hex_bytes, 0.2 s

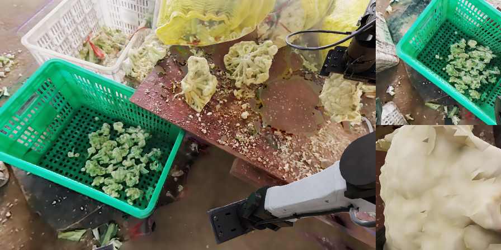R 480 348 327, 57 80 18, 75 -43 -50, 74. L -317 257 113, -16 88 46, 95 1 31, 98. Camera 566, 14 90 41, 99 -15 0

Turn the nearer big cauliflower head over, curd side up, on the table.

7CD8987839417EA947A9D800800800800800800000
